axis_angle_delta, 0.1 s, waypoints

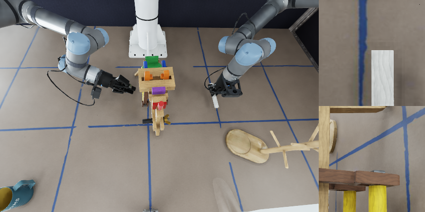R 435 -86 93, 19 88 -44, -2 -44 -90, 34. L 446 377 47, 0 0 -100, -2 -100 0, 18. Camera 807 5 703, -41 7 -91, 6 100 5

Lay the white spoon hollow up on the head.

right position: 0.1 0.0 0.0; rotation: -0.65 0.75 -0.08 0.7; gripper: 3.4
left position: 0.2 0.0 0.8; rotation: -0.17 -0.03 0.99 0.6; gripper: 0.0
